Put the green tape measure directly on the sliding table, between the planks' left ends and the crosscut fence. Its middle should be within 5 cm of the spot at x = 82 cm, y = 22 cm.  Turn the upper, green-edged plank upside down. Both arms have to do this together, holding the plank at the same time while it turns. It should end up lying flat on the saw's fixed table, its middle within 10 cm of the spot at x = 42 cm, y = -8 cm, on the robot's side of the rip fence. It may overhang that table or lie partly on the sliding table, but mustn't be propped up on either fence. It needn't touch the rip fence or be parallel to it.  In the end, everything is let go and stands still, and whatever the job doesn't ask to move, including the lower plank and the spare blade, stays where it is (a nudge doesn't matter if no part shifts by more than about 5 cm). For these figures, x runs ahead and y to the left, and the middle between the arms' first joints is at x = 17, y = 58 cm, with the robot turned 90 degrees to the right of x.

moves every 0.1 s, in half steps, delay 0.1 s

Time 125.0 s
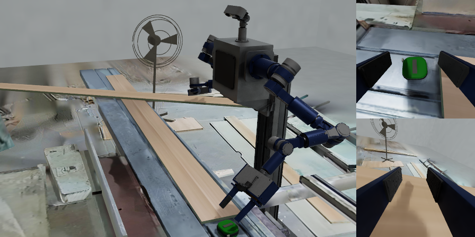C520 R547693932528530591596482477044e591646843 L541690536432565466455500589086e657639599

R551522528499512525500
R533514520499508518500e514500480
R521508512500504512500
R509504505
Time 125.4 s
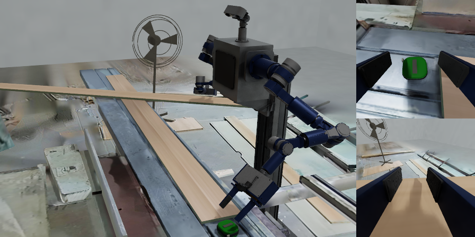C520 R557697937530536588595499468044e595646839 L541690536432565466455500589086e657639599

hold
hold
hold
R498504499500500500460
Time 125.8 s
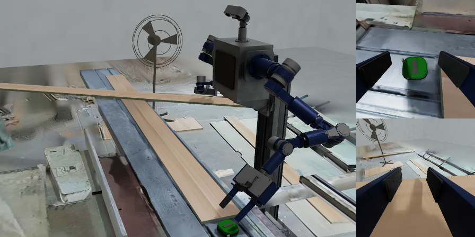C520 R557697938529536588595501468044e595646838 L541690536432565466455500589086e657639599

R498508499500500500460
R501510498500500500480
R499510497
R498510499
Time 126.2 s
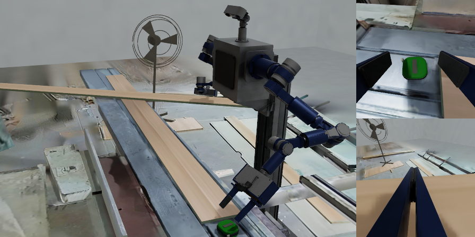C520 R557698938530536588595501468000e595646838 L541690536432565466455500589086e657639599

R498508499
R499508497
R499510497
R498510499
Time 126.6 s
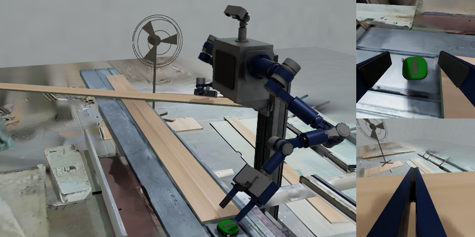C520 R557700937530536588595501468000e594647837 L541690536432565466455500589086e657639599

R500508500
R500508500
R498510499
R498510499
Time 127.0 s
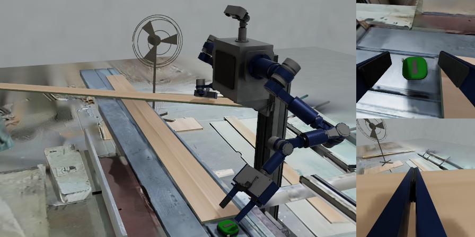C520 R557702937530536589595501468000e593648837 L541690536432565466455500589086e657639599

R500500500
R500500500
hold
R498500499
